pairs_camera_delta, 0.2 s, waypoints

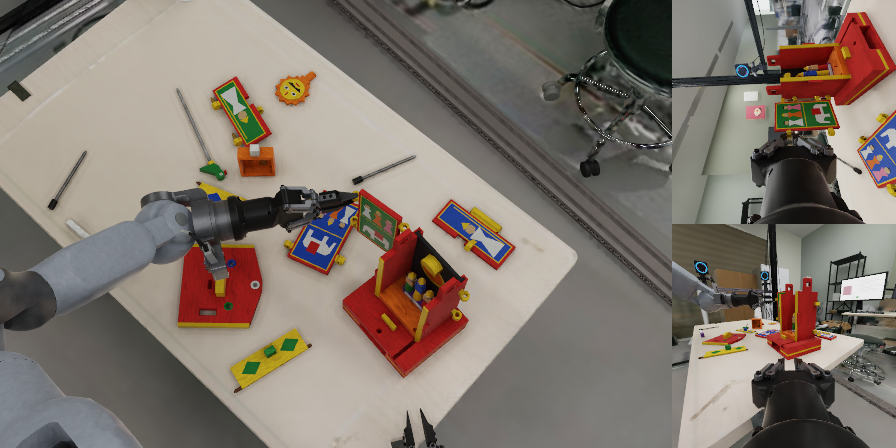R 121 295 1286, -14 -79 59, 99 -12 6, 20. L 25 -40 1294, 98 -17 9, 0 43 90, 10. Camera 1335, 0 -42 -91

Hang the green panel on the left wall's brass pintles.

R: position x=+0 y=+0 z=+0 rotation rx=+0.0 ry=+0.2 rz=+0.0 grip=-1 | L: position x=+8 y=-3 z=+1 rotation rx=+0.2 ry=+0.1 rz=-0.1 grip=-10
